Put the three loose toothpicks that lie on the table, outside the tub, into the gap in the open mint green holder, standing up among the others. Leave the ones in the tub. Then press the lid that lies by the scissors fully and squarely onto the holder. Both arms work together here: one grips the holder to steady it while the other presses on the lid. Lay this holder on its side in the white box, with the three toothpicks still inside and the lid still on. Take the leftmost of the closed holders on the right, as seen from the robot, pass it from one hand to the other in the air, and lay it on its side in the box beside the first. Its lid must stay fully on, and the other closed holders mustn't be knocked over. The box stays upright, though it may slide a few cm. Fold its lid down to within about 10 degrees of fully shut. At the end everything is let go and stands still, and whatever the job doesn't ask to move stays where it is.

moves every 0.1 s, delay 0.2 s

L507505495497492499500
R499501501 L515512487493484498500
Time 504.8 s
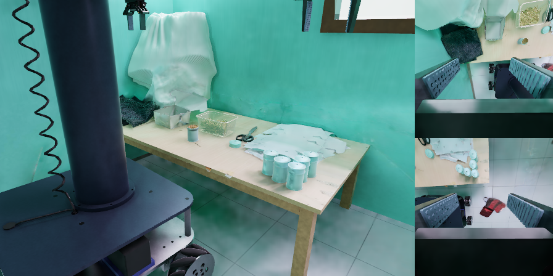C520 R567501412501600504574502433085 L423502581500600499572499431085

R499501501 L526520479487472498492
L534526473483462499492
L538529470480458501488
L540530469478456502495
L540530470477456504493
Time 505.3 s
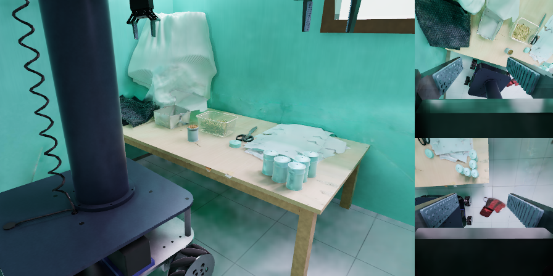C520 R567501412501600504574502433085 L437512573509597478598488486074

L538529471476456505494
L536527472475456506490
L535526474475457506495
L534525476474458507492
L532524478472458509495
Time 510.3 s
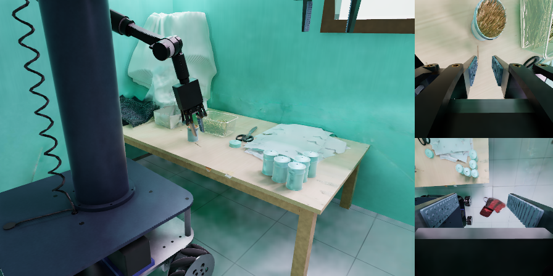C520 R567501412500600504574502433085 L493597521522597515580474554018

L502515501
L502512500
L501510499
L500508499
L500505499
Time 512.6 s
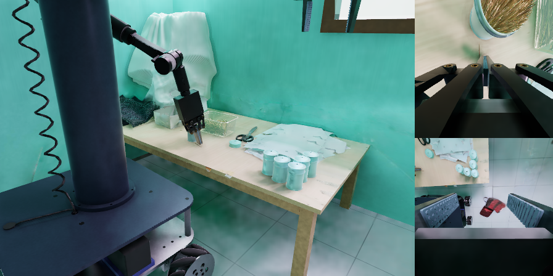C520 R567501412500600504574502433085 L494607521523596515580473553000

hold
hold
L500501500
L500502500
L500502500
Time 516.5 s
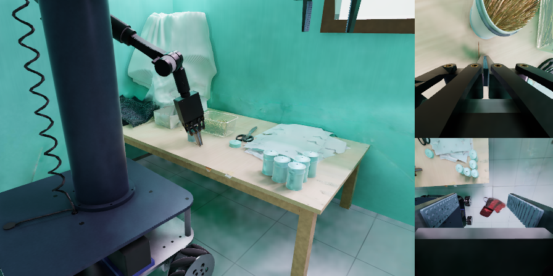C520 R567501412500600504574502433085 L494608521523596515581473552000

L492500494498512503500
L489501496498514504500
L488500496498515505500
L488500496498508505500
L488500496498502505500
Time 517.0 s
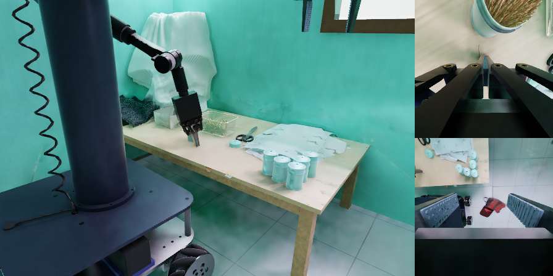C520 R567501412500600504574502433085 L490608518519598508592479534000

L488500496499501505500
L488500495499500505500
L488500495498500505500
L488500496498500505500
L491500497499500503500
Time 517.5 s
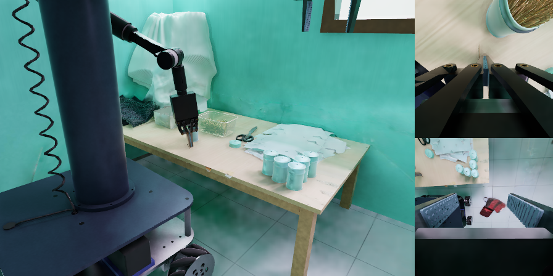C520 R567501412500600504574502433085 L485608517512599505594487533000

L493500497499501502500
L495497499499501502514
L496494501500500502506
L494496502500500502516
L493498503499501502510
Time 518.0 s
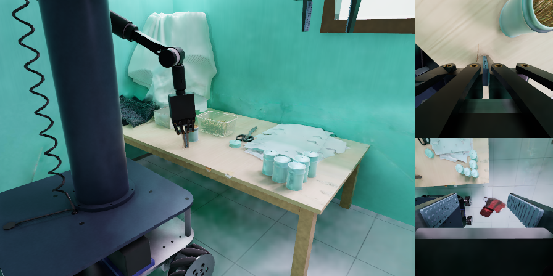C520 R567501412500600504574502433085 L480608515506600503594493533003

L495501503499501502509
L497504502
L499503500
hold
hold
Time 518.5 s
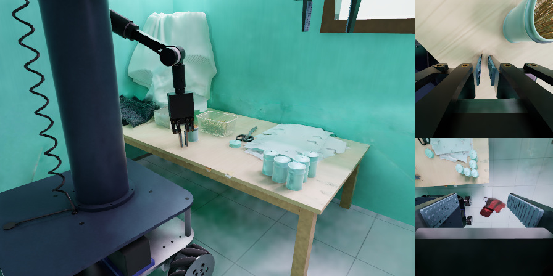C520 R567501412500600504574502433085 L478608517503600502594496533013

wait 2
L499497499500504501500
L498494498500507501500
L496496496499512502500
L494499496499517502500
L496502497500512502500
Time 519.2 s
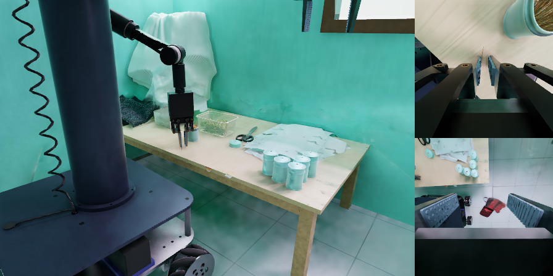C520 R567501412500600504574502433085 L477607515502600501597498522013

L498504498500506501500
L499503498
hold
hold
hold
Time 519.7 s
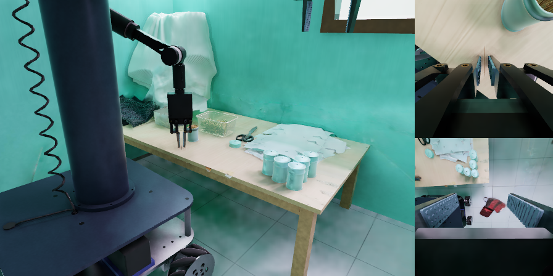C520 R567501412500600504574502433085 L476608515500600501599500511013

hold
L500501500500500500496
L499501500
hold
hold
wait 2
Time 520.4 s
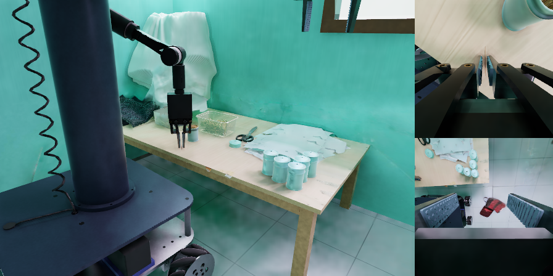C520 R567501412500600504574502433085 L476608515500600501599500511009

L500501500
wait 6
L500499500
L500499500500499500491
L500500500500499500491
hold
hold
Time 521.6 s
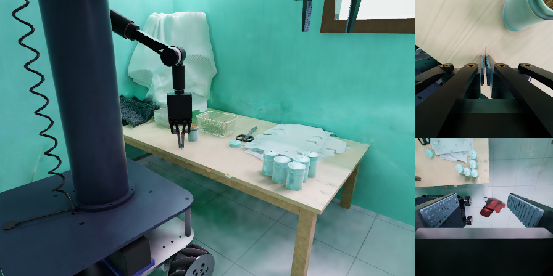C520 R567501412500600504574502433085 L476609515500600501599500511000

L498500501
L495501501
L489501502500504500500
L484501503500508500500
L480501505500513500500
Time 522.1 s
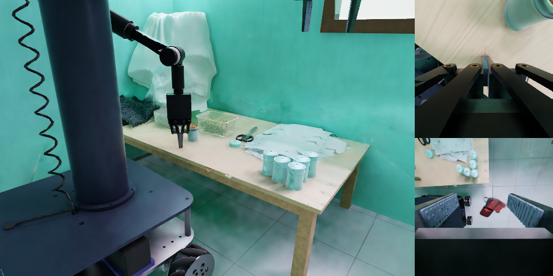C520 R567501412500600504574502433085 L474609514500600500600500510000

L479501506500518500500
L478501507500521500500
L478501507500523500500
L478501507501524501500
L478501507501525501500
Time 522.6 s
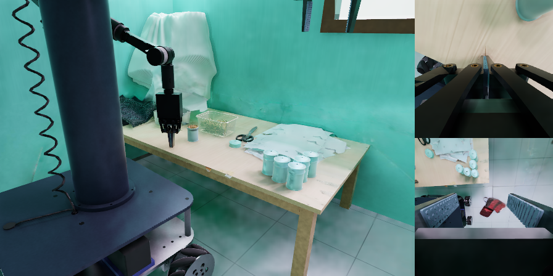C520 R567501412500600504574502433085 L465609516501600500598499479000

L478501507500525500500
L478501507500523500500
L478501507500517500500
L479501506500511500500
L483501505500505500500
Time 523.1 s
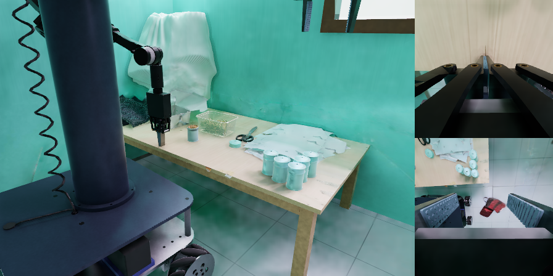C520 R567501412500600504574502433085 L453609518501600501577500436000

L488500504
L494496502501500500514
L497492500502499499512
L497493499507499494517
L495497499512499490509
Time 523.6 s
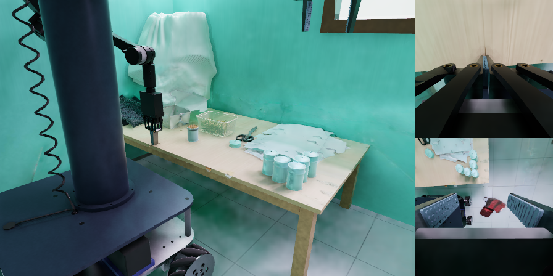C520 R567501412500600504574502433085 L448607520502600502574500432008

L494499496516500486513
L495497495518500484510
L494497494519499483509
L494497494520499482505
L494497491518500484500
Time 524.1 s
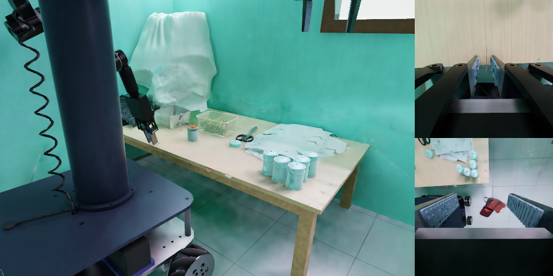C520 R567501412500600504574502433085 L446605518526591532576501435022

L494497491517500485500
L497496492512501489500
L497497493508501493500
L499498497504500496500
L499501498
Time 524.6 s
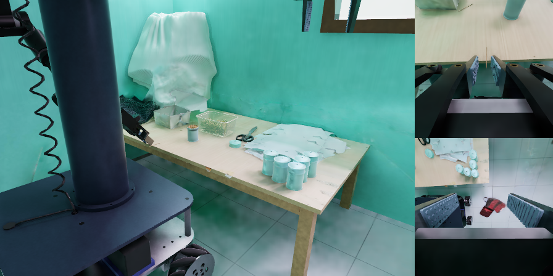C520 R567501412500600504574502433085 L443604516544573553576501435024

hold
hold
hold
L501503501500501500488
L502506503500502500488
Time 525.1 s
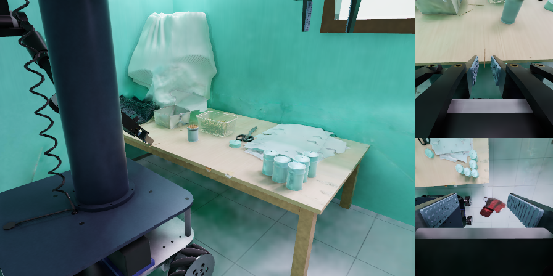C520 R567501412500600504574502433085 L443604515546570554576501435024

L503508504500502500490
L502509503
L501508502
L501506500
L501503499
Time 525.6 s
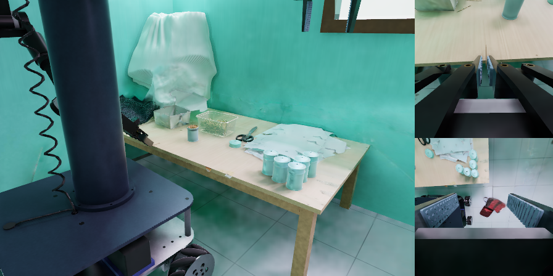C520 R567501412500600504574502433085 L444607516547571553575501434009

hold
L500500500500500499491
L500500500500500500491
L500500500500501500495
hold
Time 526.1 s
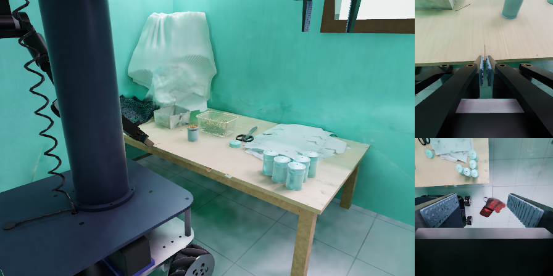C520 R567501412500600504574502433085 L445608516547570553575500433000

hold
hold
L500493500
L500485500501501501500
L505483502506508506500
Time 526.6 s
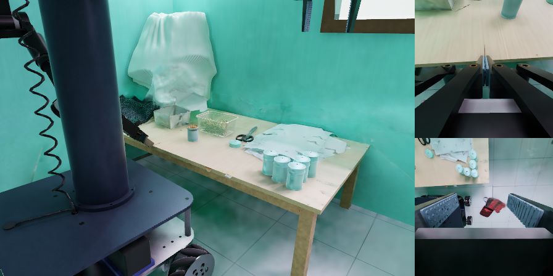C520 R567501412500600504574502433085 L445607516548570553574500433000

L510484503510515511500
L516484505516525517500
L520484506521532522500
L522484507523534523500
L524484507523535523500
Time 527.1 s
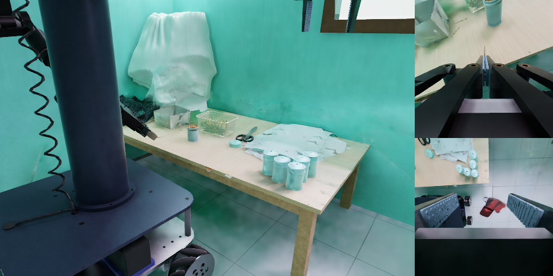C520 R567501412500600504574502433085 L449600517548570553547530417000

L524484507523535523500
L523483507524535523500
L522483506524535523500
L522483507524534523500
L522482507524534523500
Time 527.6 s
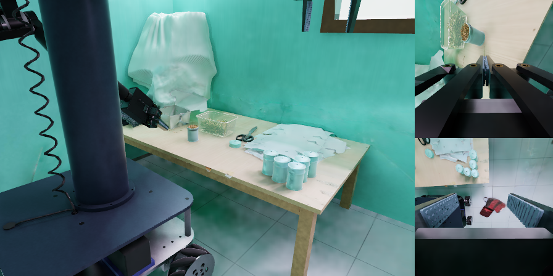C520 R567501412500600504574502433085 L461592521550570551468570436000

L522482506524535523500
L522482507524535522500
L522482507524535522500
L521484507525534522500
L521485507525534522500
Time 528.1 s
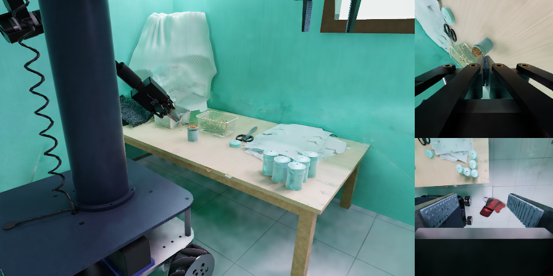C520 R567501412500600504574502433085 L472583525552570549417555510000

L518489507521530519500
L515492507518526517500
L511496505513518512500
L508498503508512507500
L504500502504506503500
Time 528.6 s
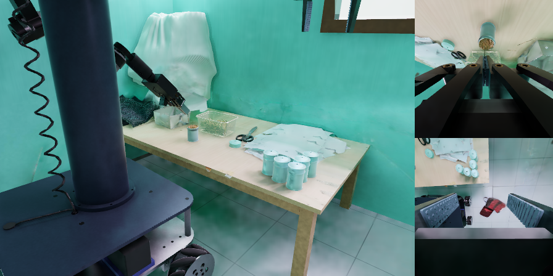C520 R567501412500600504574502433085 L481576529552570548428507569000

hold
hold
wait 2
L501503502
L502507503
L501510502
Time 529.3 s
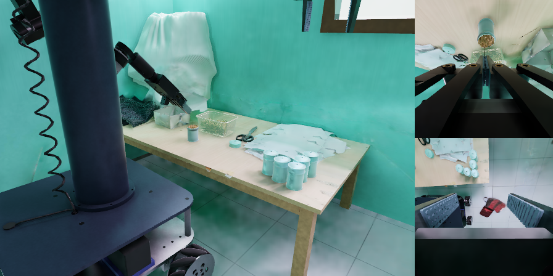C520 R567501412500600504574502433085 L482577529553571547433500574000

L500512501
L500514500
L500515500
L500517499
L500519499
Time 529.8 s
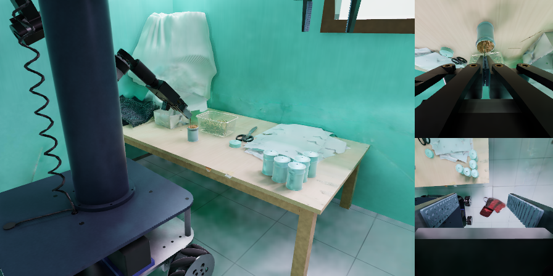C520 R567501412500600504574502433085 L482583531553571547433500574000

L500516499
L500514500
L500508500500500501514
L500502500500500501510
L501499499500500500509
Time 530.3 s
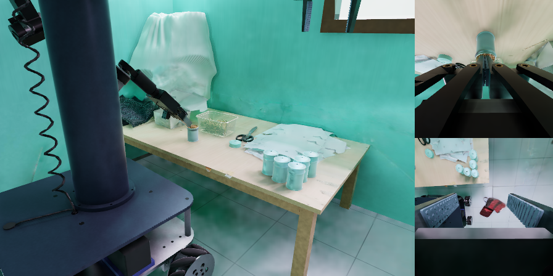C520 R567501412500600504574502433085 L482591531553571547433500574001

hold
hold
hold
L498492498
L496484496
L494485500496495499500
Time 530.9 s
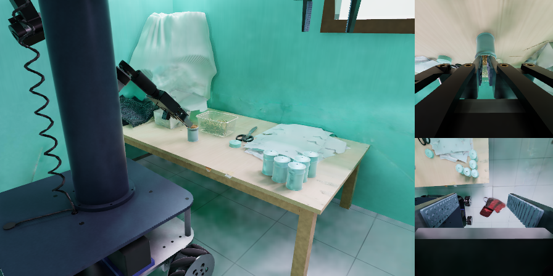C520 R567501412500600504574502433085 L482590530552571547433500574009

L493488506492490498500
L493499519482477496512
L492509530474466495512
L492512534473460495519
L492513534473456496513
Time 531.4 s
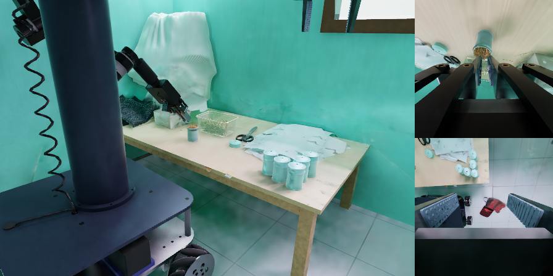C520 R567501412500600504574502433085 L479587536542580543414521546017

L492512532474455496515
L493511531476454497509
L493511529478453498506
L493509527479452498500
L494507524480452498500
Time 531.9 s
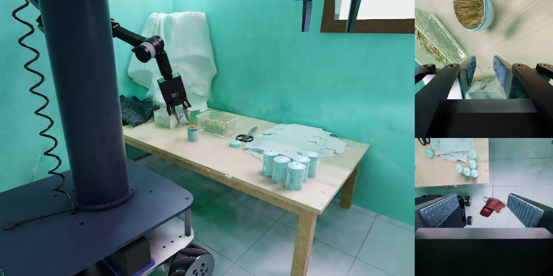C520 R567501412500600504574502433085 L473594552517595527417529453034

L495507523481452499500
L497505519484458499500
L498503516487463499500
L498502511491474499500
L499501508494483500500
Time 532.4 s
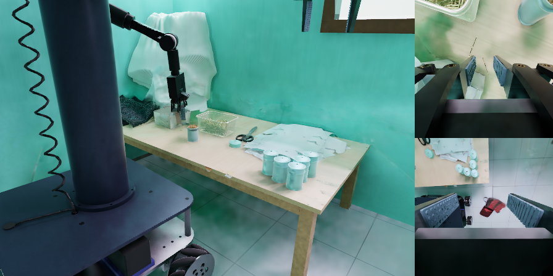C520 R567501412500600504574502433085 L470598564507600505482506402034

L500501503497492500500
hold
hold
hold
hold
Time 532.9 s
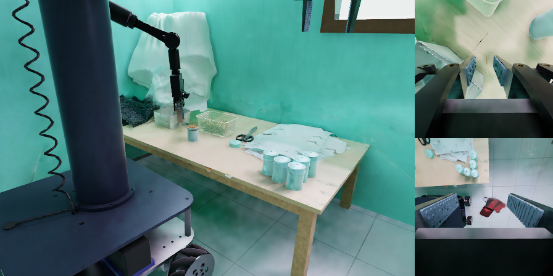C520 R567501412500600504574502433085 L470598566508600501497501400034

L501506499500499500483
L502511498500499499483
L503514496500499499480
L503516496
L503515496500499499500
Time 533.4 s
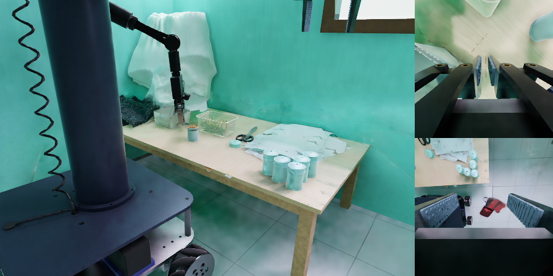C520 R567501412500600504574502433085 L471601565509600501499501400011

L502512497
L501509498
L501507499
L501505499
L500503499
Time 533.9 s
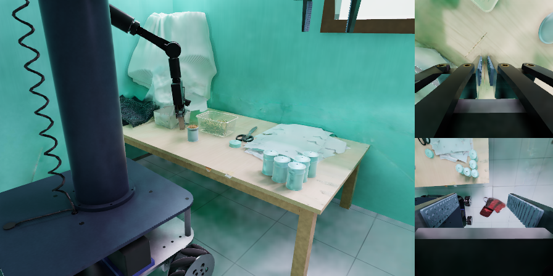C520 R567501412500600504574502433085 L472607564509600501499502400010

hold
hold
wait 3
L500501500
hold
hold
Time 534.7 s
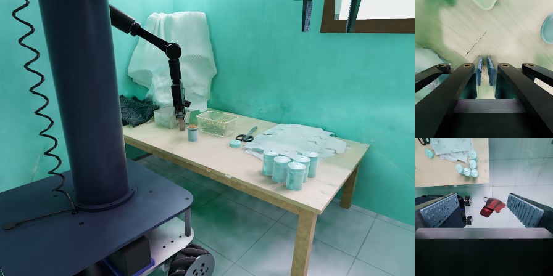C520 R567501412500600504574502433085 L472608564509600501499502400010

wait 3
L500499500
L500499500500500500490
L500500500500500500490
hold
hold
L498501498
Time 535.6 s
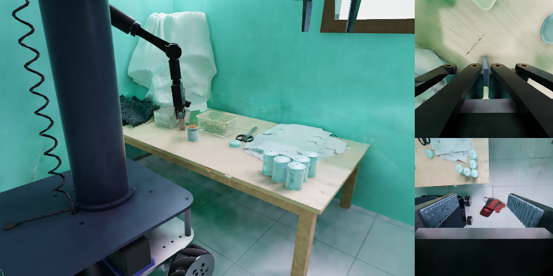C520 R567501412500600504574502433085 L472608564509600501499501400000

L496501497500500501500
L490501493500500504500
L486501489500500506500
L484501487500500506500
L483501485500500504500
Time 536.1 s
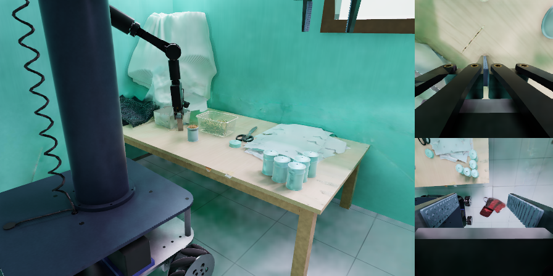C520 R567501412500600504574502433085 L468608562505600502499502400000

L482501485500499502500
L480501488500497501500
L480501487500492500500
L480501487500487500500
L479501487500482501500
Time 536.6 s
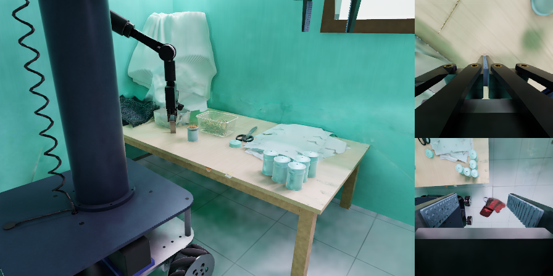C520 R567501412500600504574502433085 L461608554502600502506502400000

L480500487500478501500
L481500486500476500500
L480501486500474500500
L480501487500473500500
L481501487500474500500
